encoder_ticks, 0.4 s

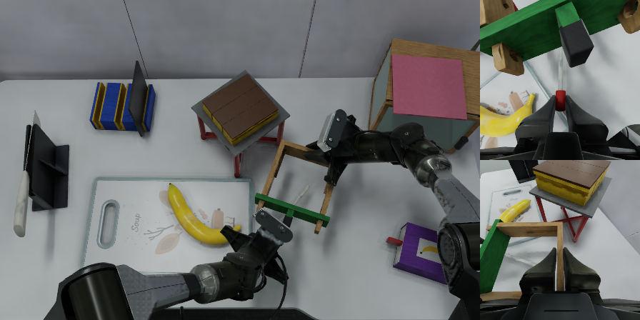R joints 6 115 -72 61 49 -107, 419 -123 125, 24 70 -67, 94 -33 0, 10. L joints -64 110 -57 51 28 -67, 239 -22 50, 45 -17 -88, -60 -79 -15, 16. Camera 5 4 999, 41 2 -91, 2 -100 -2
2114,3358,1226,2746,2603,827,10,1323,3298,1396,2625,2364,1290,16

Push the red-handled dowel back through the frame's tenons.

2114,3358,1226,2746,2603,827,0,1400,3241,1452,2703,2302,1498,0
